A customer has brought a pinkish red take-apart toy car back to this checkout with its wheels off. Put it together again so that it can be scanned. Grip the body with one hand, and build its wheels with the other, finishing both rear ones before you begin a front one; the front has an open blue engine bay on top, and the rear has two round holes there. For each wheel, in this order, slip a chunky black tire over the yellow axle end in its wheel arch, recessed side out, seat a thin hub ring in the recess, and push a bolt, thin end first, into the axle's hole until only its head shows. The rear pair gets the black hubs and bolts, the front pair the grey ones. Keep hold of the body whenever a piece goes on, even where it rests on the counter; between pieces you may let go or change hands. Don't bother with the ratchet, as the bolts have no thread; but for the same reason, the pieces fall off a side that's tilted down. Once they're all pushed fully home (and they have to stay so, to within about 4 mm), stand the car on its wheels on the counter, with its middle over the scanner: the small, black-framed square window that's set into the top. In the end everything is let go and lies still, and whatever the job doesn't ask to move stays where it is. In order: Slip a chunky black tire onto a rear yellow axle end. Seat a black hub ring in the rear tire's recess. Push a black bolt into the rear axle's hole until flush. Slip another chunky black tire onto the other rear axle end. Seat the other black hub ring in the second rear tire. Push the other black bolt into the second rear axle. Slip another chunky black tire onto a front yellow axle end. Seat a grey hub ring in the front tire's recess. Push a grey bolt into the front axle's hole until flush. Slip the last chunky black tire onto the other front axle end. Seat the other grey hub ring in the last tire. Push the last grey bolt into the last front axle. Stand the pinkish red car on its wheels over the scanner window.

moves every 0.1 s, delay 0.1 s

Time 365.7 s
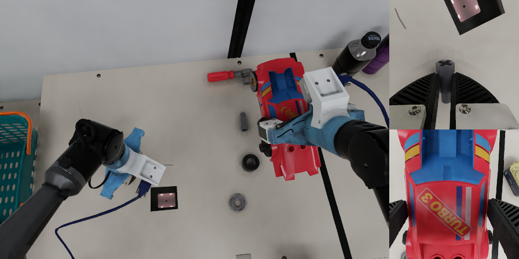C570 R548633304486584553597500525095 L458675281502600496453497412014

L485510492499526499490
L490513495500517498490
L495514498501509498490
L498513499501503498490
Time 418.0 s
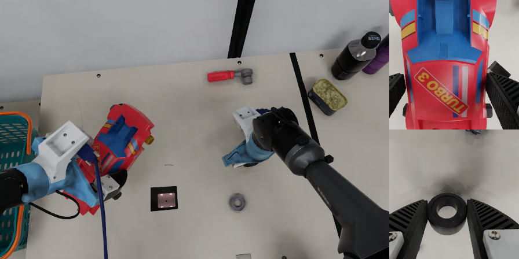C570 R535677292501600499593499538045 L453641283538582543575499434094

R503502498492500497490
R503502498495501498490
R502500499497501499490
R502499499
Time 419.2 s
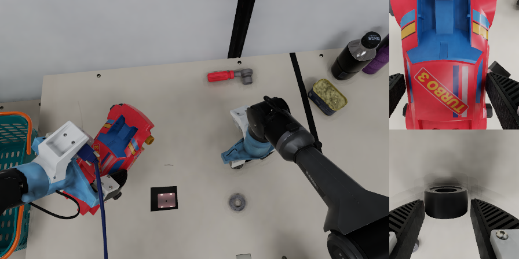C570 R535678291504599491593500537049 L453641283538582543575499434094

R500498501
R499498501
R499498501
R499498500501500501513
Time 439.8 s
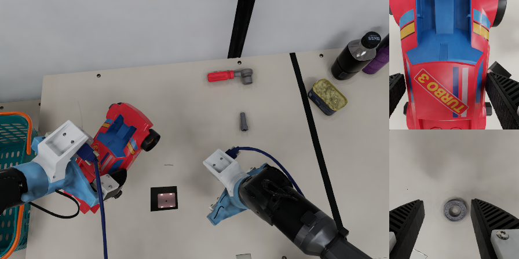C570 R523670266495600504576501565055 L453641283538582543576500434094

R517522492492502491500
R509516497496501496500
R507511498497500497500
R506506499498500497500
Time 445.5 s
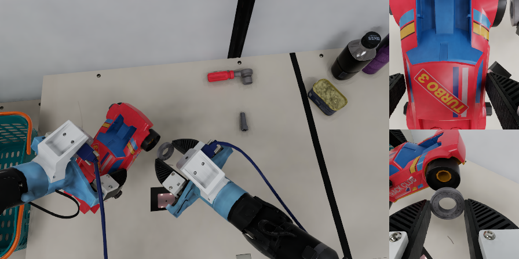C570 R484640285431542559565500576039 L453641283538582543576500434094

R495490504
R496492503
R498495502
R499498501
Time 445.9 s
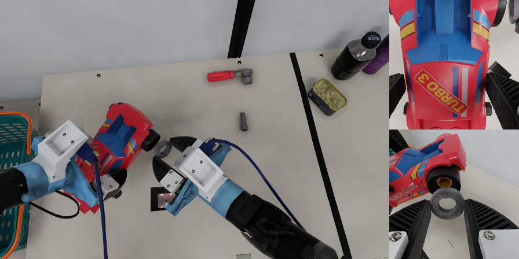C570 R483638286430540559564499577039 L453641283538582543576500434094

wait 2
R499500500
R497500501499500499490
R496500501
R495501500
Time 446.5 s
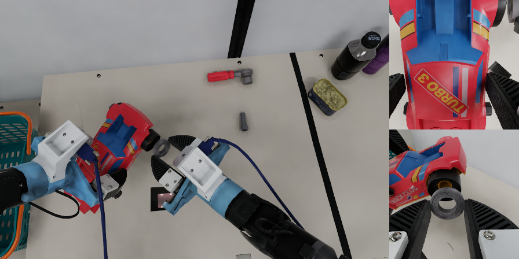C570 R482637287430539559564499577039 L453641283538582543576500434094

R496504499497500497490
R497506499497500497490
R497506499497500497490
R498506500498500498490
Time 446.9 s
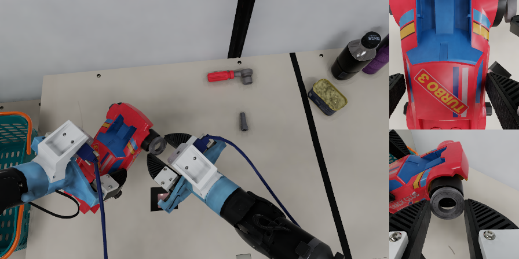C570 R480636287430540559564499577039 L453641283538582543576500434094

R498506500
R498505500
R498503500
R498502500
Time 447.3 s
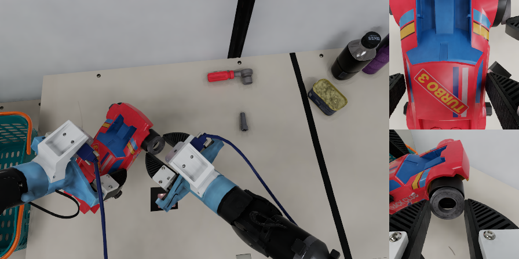C570 R479637288430541559564499577039 L453641283538582543576500434094

R499503499
R500504499
R501505498
R501505498
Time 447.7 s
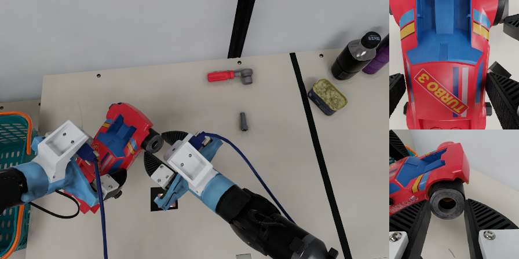C570 R479637288430541559564499577039 L453641283538582543576500434094

R501505498
R501505498
R501504498
R501503499
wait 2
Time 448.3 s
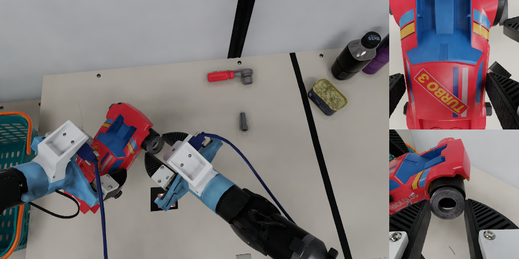C570 R479638288431542558564499577039 L453641283538582543576500434094

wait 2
R500499501499500500490
R500498501
R500496502
R499495502
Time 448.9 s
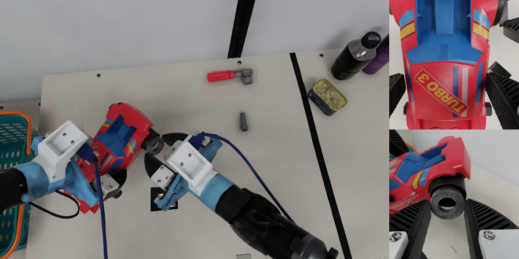C570 R479638288431543558564501577039 L453641283538582543576500434094

R499495502
R499496503
R499496503
R499497503
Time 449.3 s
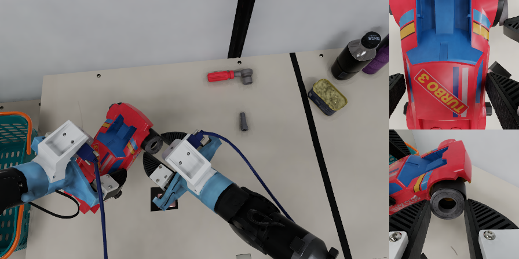C570 R478636288430543557564500577039 L453641283538582543576500434094

R499498503
R499498503
R500499503
R500499502
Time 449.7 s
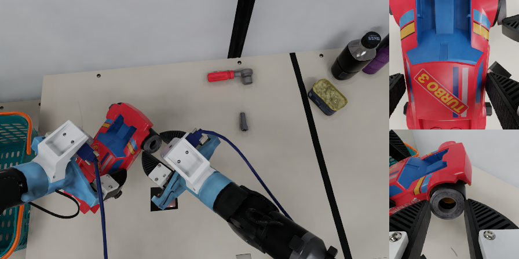C570 R478636288430543557564500577039 L453641283538582543576500434094

R500499502
R501499502
R501499502
hold
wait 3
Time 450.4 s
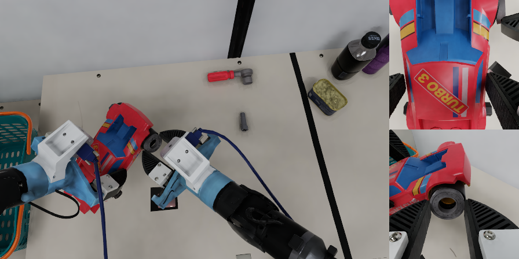C570 R478636289431543558564500577039 L453641283538582543576500434094

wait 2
R500498500
R499498500
R499498500
R499498500
R499499501
R499499501
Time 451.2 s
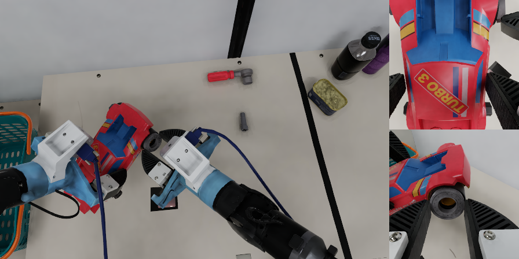C570 R478636289431543558564499577039 L453641283538582543576500434094

R499498501
hold
hold
hold
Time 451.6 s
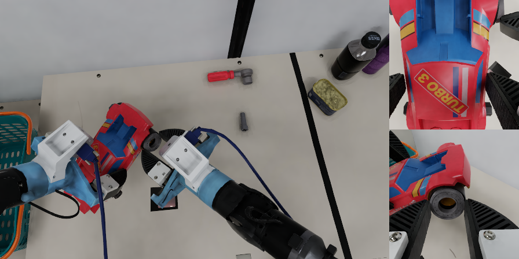C570 R478636289431543558564500577039 L453641283538582543576500434094

hold
R499499501502499502490
R499499501504499504490
R498499500504499505490
R497499499505500505490
R497500499505500505490
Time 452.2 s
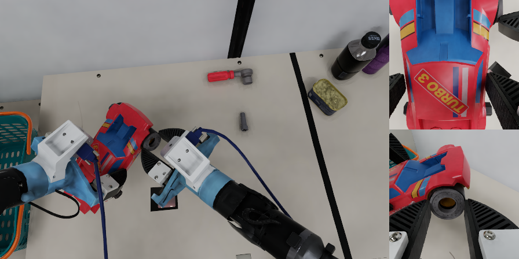C570 R477636290429540558563499577039 L453641283538582543576499435094

R498500500505500505490
R498501500505500506490
R498501499505500506490
R498501498505500506490
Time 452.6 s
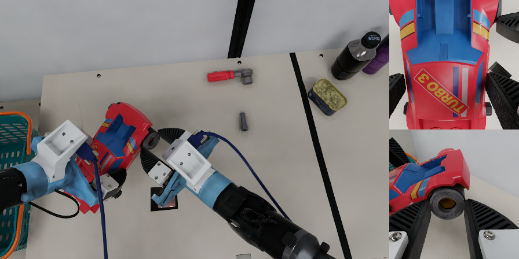C570 R477636290427533561564499577039 L452641284537582543576499435094

R498501498504500506490
R499501499504500505490
R499501499504500505490
R499501499504500506490
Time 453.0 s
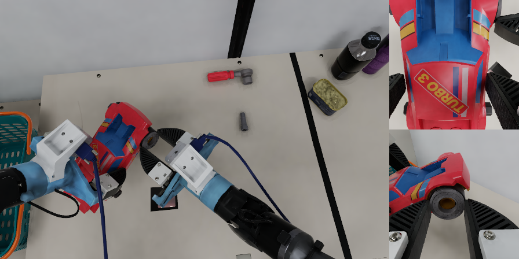C570 R476636290426526562564499577039 L452641284537582543576500435094

R499501499504500506490 L501500499
R499501498504500506490 L501500498
R499501498504500505490 L502500498
R499500498504500505490 L502500498
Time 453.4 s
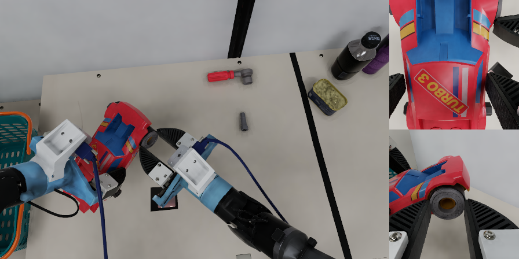C570 R476636291425519563564499577039 L452641284537582544576500436094

R499500499504500505490 L502500498
R499500499503500504490 L502500498
R499499499503500504490 L502500498
R500499498502500503490 L503500498
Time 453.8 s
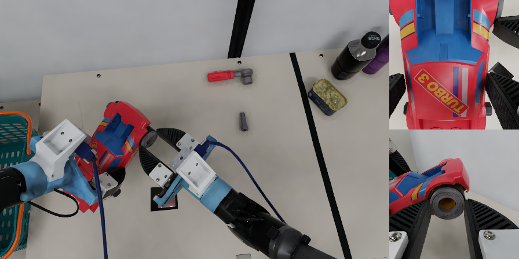C570 R476636291424514564564499577039 L452641284537582544577500436094

R500499498 L503500498
R500499498 L503500498
L502500498
L502500498
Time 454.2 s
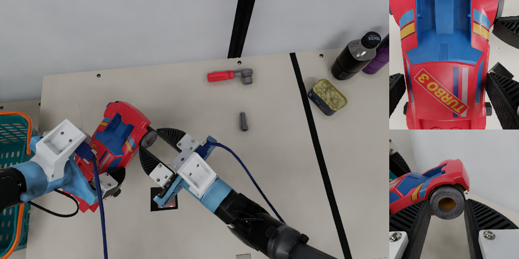C570 R476636291424513564564499577039 L452641284537582544577500436094

L502500499
hold
hold
hold
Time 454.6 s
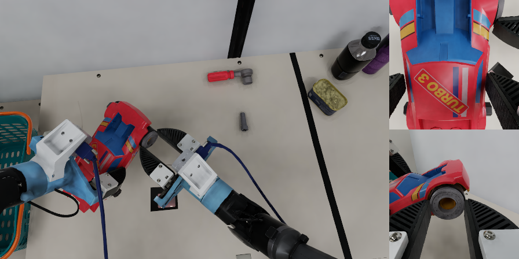C570 R476636291424512564564499577039 L452641284537582544576500436094

R500500499500499500490
R501500500500498500490
R502501500
R501502499
R501502499
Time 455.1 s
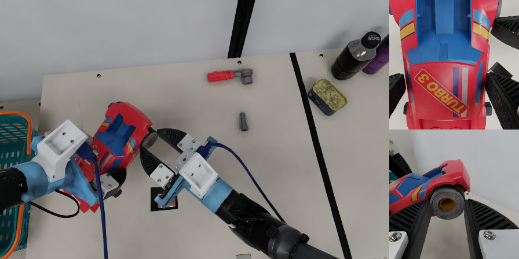C570 R476636291423512563564501577039 L453641284537582543576500435094

R501502499502499500490
R500503500
R500503500
R499503501502499500490
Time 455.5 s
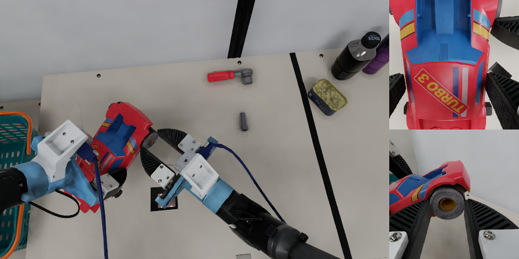C570 R476636291423510563563500577039 L453641284537582543576500435094

R499503501
R498502501502499500490
R498502501
R499502501
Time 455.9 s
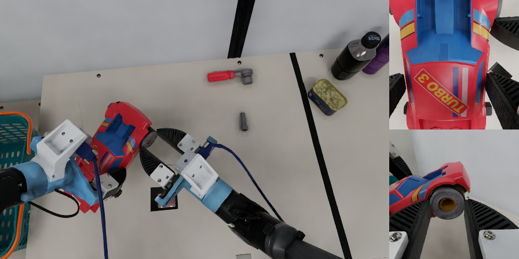C570 R476636291423508563563500577039 L452641284537582544576500436094

R499502501
R499502501
R500502500
R500502501
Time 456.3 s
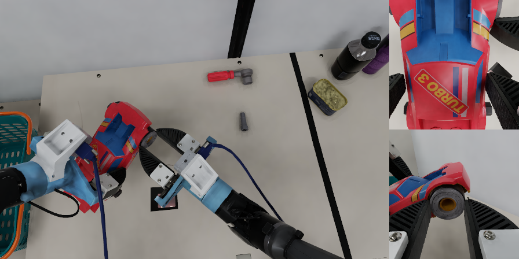C570 R476636291423508563563500578039 L452641284537582544576500436094

R500502501
hold
hold
hold
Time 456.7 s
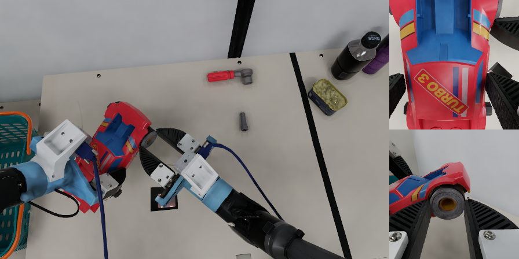C570 R476636291422508562563499578039 L452641284537582544576500436094

R500501500500500500516
R500501500500500500516
R500501500500500500512
hold
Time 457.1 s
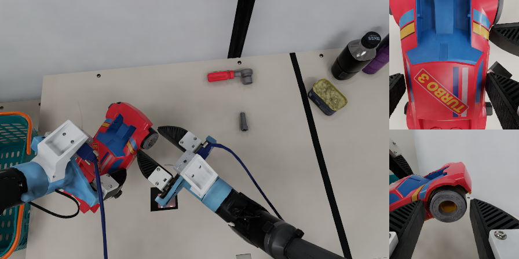C570 R475637291422508562562499578053 L452641284537582543575501434094

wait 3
R502500498
R504500496500501501500
R506500493
R509500492500502502500
